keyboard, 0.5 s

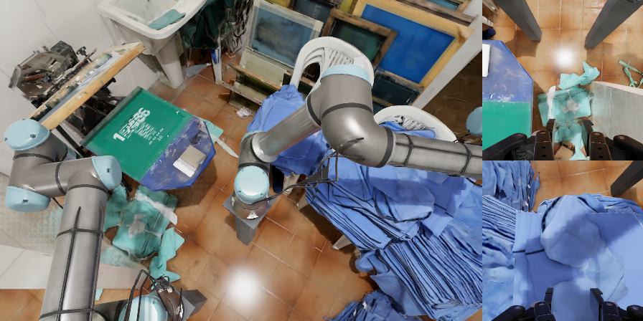R 742 848 364, -1 100 0, -73 -1 68, 45. L -468 820 302, 0 100 0, -51 0 -86, 34. Camera 1081, 0 91 42, 100 0 0

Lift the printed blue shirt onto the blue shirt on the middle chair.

R> a10 r14 w8 z5 L> x1
